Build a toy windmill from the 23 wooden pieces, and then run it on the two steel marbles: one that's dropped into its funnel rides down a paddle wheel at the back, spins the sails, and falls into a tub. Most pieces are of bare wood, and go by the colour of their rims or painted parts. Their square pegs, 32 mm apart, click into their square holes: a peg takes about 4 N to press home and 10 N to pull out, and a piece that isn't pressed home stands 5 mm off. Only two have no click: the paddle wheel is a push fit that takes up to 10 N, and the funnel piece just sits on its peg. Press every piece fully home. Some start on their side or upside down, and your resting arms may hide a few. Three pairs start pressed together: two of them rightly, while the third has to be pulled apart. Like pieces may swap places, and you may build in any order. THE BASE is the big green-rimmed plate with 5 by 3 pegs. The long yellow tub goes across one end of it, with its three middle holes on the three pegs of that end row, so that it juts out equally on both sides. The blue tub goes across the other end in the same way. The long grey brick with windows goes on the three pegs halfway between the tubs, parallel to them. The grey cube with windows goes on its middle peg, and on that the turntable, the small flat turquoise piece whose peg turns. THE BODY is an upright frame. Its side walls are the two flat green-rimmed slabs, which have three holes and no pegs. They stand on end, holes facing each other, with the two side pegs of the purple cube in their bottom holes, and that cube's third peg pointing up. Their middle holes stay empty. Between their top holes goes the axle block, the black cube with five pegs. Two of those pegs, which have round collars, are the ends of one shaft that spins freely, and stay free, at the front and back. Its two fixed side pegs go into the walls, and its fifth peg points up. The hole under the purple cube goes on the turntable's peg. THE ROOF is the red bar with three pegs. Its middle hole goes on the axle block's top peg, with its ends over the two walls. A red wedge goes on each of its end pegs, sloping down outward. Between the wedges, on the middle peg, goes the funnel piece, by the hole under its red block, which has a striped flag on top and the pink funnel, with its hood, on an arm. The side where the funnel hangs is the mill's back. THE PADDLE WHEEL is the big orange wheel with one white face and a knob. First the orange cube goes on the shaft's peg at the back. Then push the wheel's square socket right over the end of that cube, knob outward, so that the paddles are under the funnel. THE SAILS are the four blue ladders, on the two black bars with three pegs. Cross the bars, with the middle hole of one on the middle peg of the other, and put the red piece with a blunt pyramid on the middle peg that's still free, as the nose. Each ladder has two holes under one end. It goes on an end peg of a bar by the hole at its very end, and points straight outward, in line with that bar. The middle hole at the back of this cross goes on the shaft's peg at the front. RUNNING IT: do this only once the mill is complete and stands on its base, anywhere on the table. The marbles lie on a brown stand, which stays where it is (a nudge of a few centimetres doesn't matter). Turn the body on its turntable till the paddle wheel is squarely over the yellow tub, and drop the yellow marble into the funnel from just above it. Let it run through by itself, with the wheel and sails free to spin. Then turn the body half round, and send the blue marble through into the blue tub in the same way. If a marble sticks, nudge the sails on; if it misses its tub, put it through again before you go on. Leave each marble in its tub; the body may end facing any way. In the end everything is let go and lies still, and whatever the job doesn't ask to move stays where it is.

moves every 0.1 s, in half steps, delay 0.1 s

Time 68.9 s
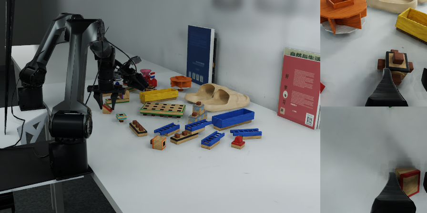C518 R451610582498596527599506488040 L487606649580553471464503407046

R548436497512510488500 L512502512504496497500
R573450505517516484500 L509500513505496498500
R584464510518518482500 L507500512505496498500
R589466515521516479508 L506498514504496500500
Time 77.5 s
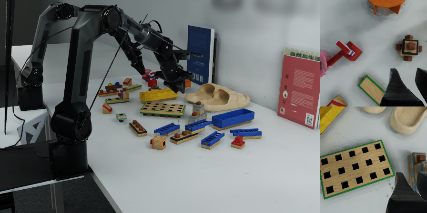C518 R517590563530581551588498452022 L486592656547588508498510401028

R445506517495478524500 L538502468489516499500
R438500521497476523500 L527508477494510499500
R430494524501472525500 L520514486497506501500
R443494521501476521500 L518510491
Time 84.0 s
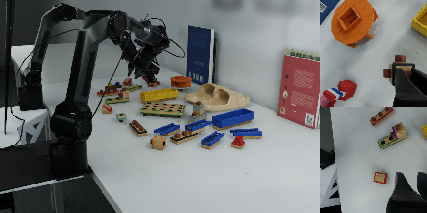C518 R474580580458567561589545511022 L494596646557580521467545417013

L482470482544528493490
L481470480543528490490
L482472473543530490490
L483472471541530489490
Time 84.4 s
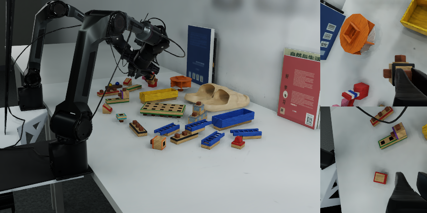C518 R474580580458567561589545511022 L491592642564572528457563435013

L484472465541532489490
L482472460539534488490
L482476451537536487490
L483478445534538485490
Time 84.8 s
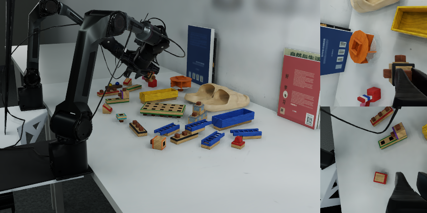C518 R474580580458567561589545511022 L489589637572563530452575455013

L482480433529540486490
L480482423526542484490
L477488415520542486490
L474490412516542486490
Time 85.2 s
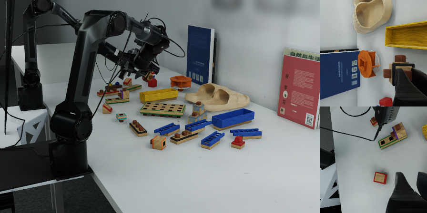C518 R474580580458567561589545511022 L486587626581554522450584480013

L479492434510530489490
L475496432506532492490
L471500428504534491490
L472500430504532493490
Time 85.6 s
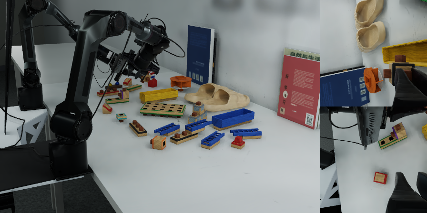C518 R474580580458567561589545511022 L481586613588548507452588496013

L466502425503532495490
L460504422500534496490
L461506425500532496490
L456508422497534496490
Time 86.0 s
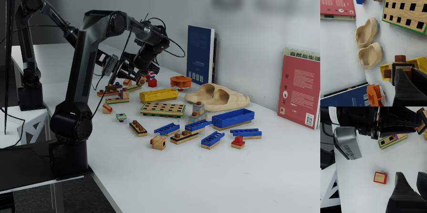C518 R474580581458567561589545511022 L476587601589546492455589507013

L452508425496532498490
L454508430496530498490
L462506446496524498490
L468504457496518500490
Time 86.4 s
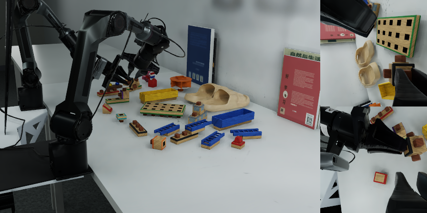C518 R474580581458567561589545511022 L470588591587545478457590513013

L469504463496516500490
L470506465497514501490
L473506469497514501490
L477504473497512501490
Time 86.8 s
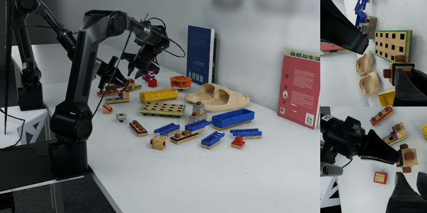C518 R474580581458567561589545511022 L466588587585544472458590515013

L481502480496508500490
L480502481495508502490
L478504480496508503490
L479504479496508503490
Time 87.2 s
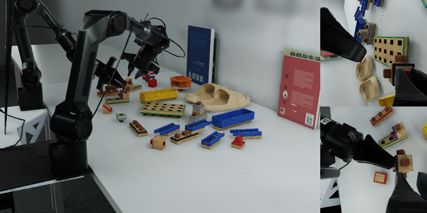C518 R474580580458567561589545511022 L465589584584544468459590517013

L480504481497506501490
L485502486497506501490
L487502489
L490502493
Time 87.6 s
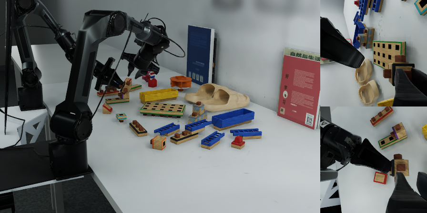C518 R474580581458567561589545511022 L463589583583545466459590517013

L490500493
L491502496
L491502496
L493502496
L494500499
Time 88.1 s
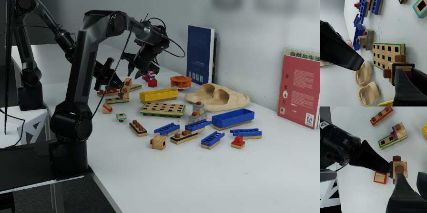C518 R474580581458567561589545511022 L463589582582544465459590517013

L497500501
hold
hold
hold
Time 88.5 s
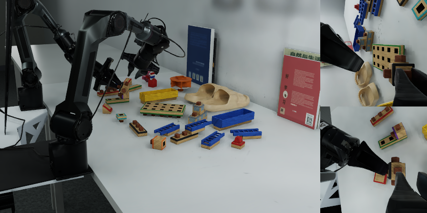C518 R474580581458567561589545511022 L462589581582544464459590517013

R491508500
R483516498500504500500
R481522506
R482524514
R488518519
R491520518
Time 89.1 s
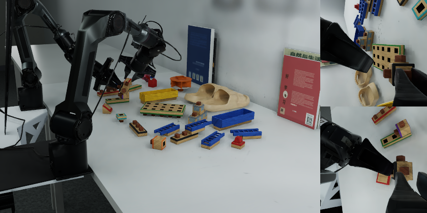C518 R471583582458567561588545511022 L462589581582544464459590517013

R492522516
R495520511
R495518511
R496518512
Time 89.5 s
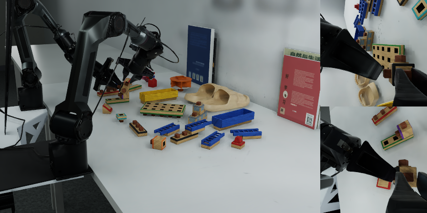C518 R469585584458567561588545511022 L462589581582544464459590517013

R497516510
R498514508
R498510508
R499508506
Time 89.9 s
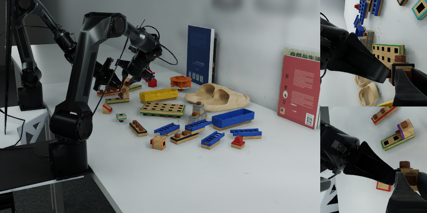C518 R468587585458567561588546510022 L462589581582544464459590517013

R501506503
R504504502
R504504502
R504504502501502498478
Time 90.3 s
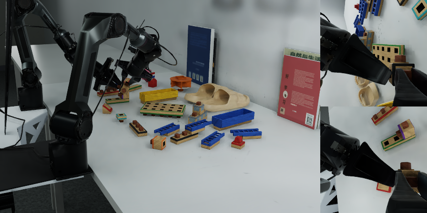C518 R468587585458567561588546510022 L462589581582544464459590517013

R504504502501502498478
R500502500500500500488
R498502499500500500488
R498502499500500500488
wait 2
